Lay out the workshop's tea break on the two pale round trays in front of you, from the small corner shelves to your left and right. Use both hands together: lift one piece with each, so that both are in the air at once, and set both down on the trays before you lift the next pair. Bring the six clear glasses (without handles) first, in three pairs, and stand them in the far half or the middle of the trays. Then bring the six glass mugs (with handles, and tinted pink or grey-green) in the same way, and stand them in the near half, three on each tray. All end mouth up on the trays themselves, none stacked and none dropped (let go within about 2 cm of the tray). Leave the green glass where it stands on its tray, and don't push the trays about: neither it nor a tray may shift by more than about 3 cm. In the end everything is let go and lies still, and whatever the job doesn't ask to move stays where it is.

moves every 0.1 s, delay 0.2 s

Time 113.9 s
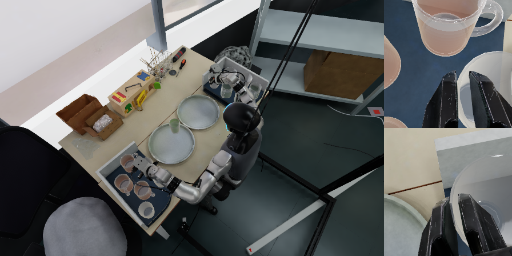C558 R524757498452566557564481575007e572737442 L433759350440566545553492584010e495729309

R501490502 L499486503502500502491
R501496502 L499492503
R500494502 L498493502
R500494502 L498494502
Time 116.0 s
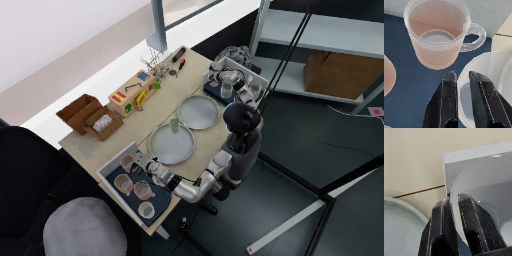C558 R521752495451564559562479575007e570736442 L433754358436560548553489584010e493729311

R472505477500496501493 L507513539500504499491e485521522
R470505480500497501494 L507513539498504498491e483523527
R468504482500497501494 L508513539495505498491
R478504487 L504512521493502499491
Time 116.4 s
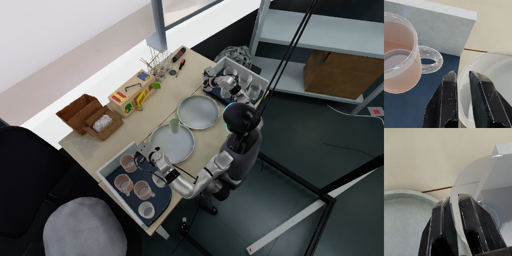C558 R510754487446563556559481579007e566741441 L434754374438555555558485580010e489733317

R478504489 L505512523494503498491
R474504488500501498493e479497495 L506509530495503498491
R466505483e473496493 L508505541496504498491e488510539
R477505488 L506508526495503499491e493509529
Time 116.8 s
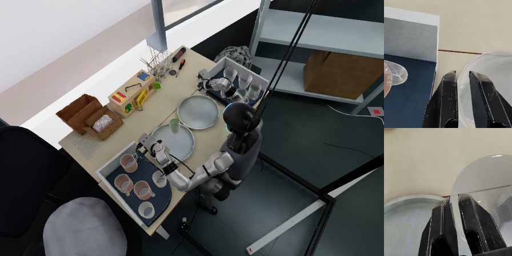C558 R501754482445562556558481579007e559742439 L435755385440558555560488579010e484737326

R477507485498501498494 L505507524495502499491
R475505485499503498494 L505503529495502500491
R469504480499503498494 L510502542497504499491
R481503489500503498494 L507505527496503500491
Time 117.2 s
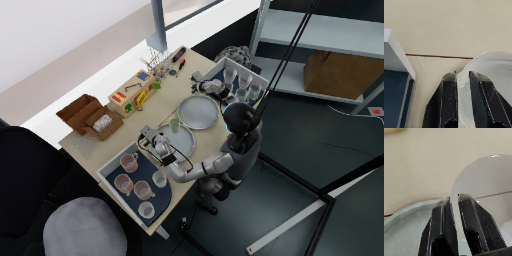C558 R492755477446563556559482578007e551741436 L437756396442561555562489578010e482739337

R484506490500503498494 L507508526496501500491
R483509489500503498494 L508508532497502500491
R479509485 L511506537498503500491
R485515489501501498494 L506513528
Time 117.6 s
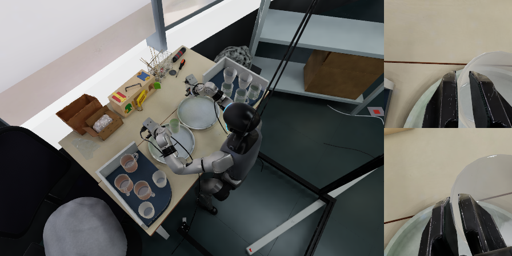C558 R485757473450565558563481576007e544740432 L440759407445564554563490577010e481739346

R489520492 L506519523
R492516493 L505514516
R495515495 L504513510
R496514496 L503513506
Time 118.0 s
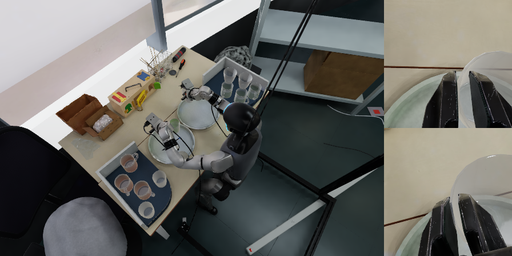C558 R482763471452565559564481574007e541742429 L441764414445565552563491577010e482741353

R495515494 L505514507500503501491
R495512494 L505511507500503501491
R495510494 L505508507500503501491
R495507494 L505505507500503502491
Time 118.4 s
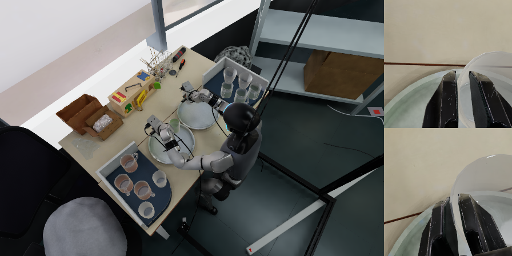C558 R482767472452565559565481574007e541744429 L441770413445566552562491578010e483743353

R495506494 L505504507500503502491
R495506494 L505504507500503502491
R496508494 L506505508500503502491
R496508493 L506505508500503501491
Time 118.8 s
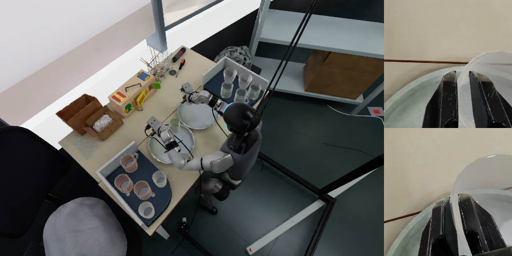C558 R482769472452565559565480574007e542745428 L441772413445566551562491578010e483744352

R496506493 L506503508500503501491
R495503494 L505502507500503501491
R495501494 L506501506500503501491
R496502494 L506501506499503501491
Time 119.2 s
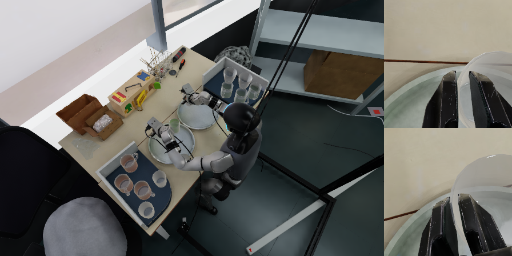C558 R482771472452565560565480573007e542746428 L440774414444565552562491578010e483745352

R496502493 L507501506499504501491
R495502493 L507502506499504501491
R496501494 L506501505499503501491
R497501495 L505501503
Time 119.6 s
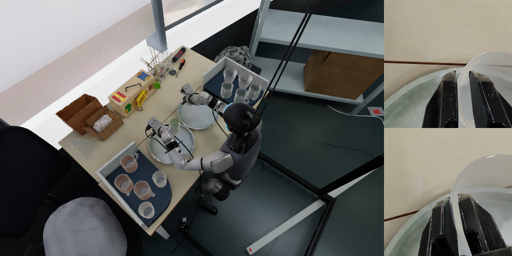C558 R482771472452564560564479574007e542746428 L441773414444564553563491577010e483745352

R498501497 L503501502
R499501498 L502501501
R499501498
hold
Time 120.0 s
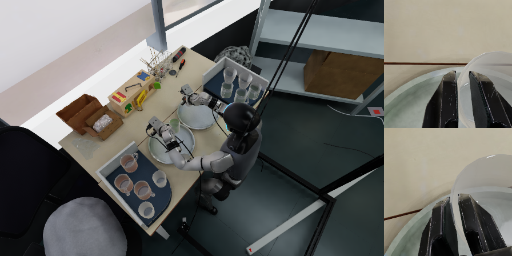C558 R481771471451564559563479574007e542746428 L442773415444564553564492577010e484745353

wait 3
R501500500500501500514 L501501500500500499514
R501501500500501500512 L501501500500500499512
R501500500500501500508 L500500500500500500509
R501499502 L497498499
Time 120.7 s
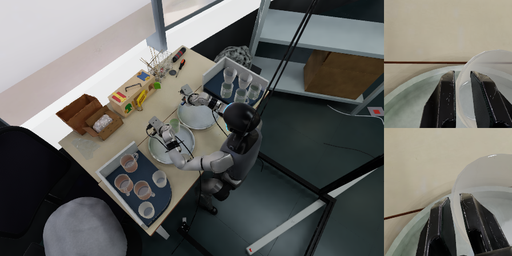C558 R481771470452565559563479575018e541746427 L443774415446565553565492576020e484745353

L497498499
L497498499
R501491501 L498492499
R501483501 L499485500
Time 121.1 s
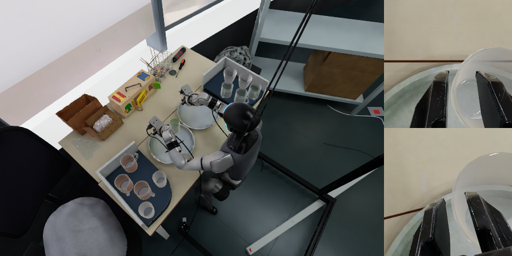C558 R481771470452564559564479574018e541745428 L442774415445565553564492576021e483745353

R501475501 L500477501
R502471501 L500471501
R513474508501500502500 L502473493501502500500
R523478514502500503500 L504477486501503500500
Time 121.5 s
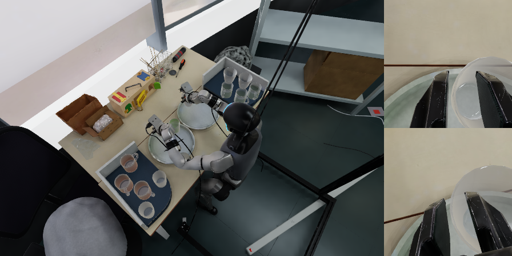C558 R481764471452564560564479574018e542744429 L442768415445564553564492576021e483743352

R530483519503501504500 L506481479502505501500
R530487517503500505500 L509485476502507502500
R531489517503500505500 L509486474503507502500
R531489516503501505500 L510486474503507502500
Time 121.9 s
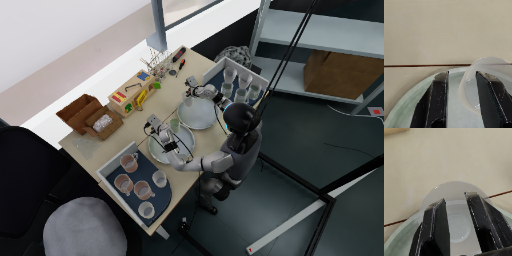C558 R491758478451560563566479572018e548744433 L442762407446564555567493574021e482741346

R532490515502501504500 L511487472504508502500
R534491515502501504500 L510488471503508503500
R535491514502502504500 L511488471503508503500e509503469
R536491513502502504500 L510487471503507503500e511503471
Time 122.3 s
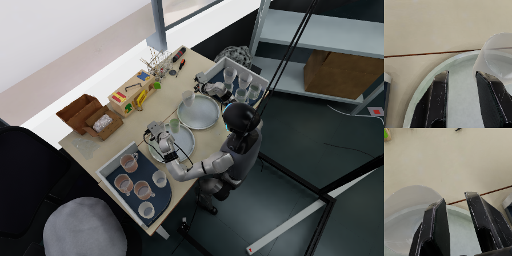C558 R504755484450556566568479570018e558747437 L445759396448561560572493569021e483741334

R536491513501502504500e533498506 L508488469503506504500
R537491513501503503500 L505486467502505506500
R536491511500503503500 L507487468502506505500
R536491511500504503500 L506486468502506505500
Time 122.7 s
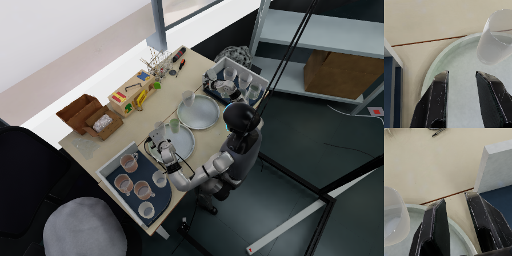C558 R517753489451553569571479567018e569747438 L449757385453559565578493563021e487741322

R539491511500505502500 L506486468501505505500
R540492510499505501500 L505486467500505506500
R541492510499506501500e531489497 L505486466500504506500
R542493509499506501500e531488496 L504487465499503506500
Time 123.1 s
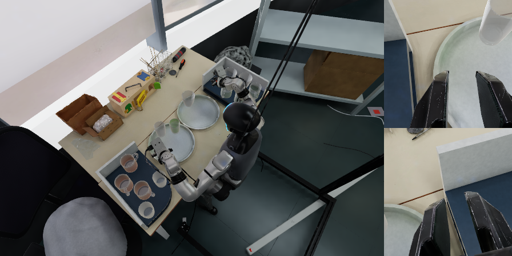C558 R530750492454552571575480563018e579745438 L452755373456558569583495556021e494740312

R541493508498506501500 L505487465499503506500
R541493508498507501500 L505488465498503505500
R543494508498508501500 L506489465498502505500
R545498507497509500500 L506490466498502505500
